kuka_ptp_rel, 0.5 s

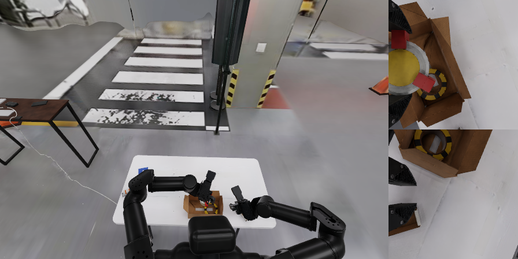R joints -103 -73 125 -136 -113 31 -50, 360 -220 169, 43 8 -90, 39 -91 11, 31. L joints -89 28 -95 -112 157 25 80, 371 -14 233, 21 -5 -98, -36 -93 -3, 91. Camera -52 58 1299, 70 1 -71, 3 -100 2

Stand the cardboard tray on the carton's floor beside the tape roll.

R: PTP_REL {A1 -0.50, A2 0.21, A3 1.45, A4 9.20, A5 7.28, A6 9.21, A7 16.37}
R: GRIP(31.5)
L: PTP_REL {A1 -3.44, A2 -8.74, A3 -4.01, A4 5.59, A5 2.66, A6 -5.59, A7 -4.36}
L: GRIP(78.0)
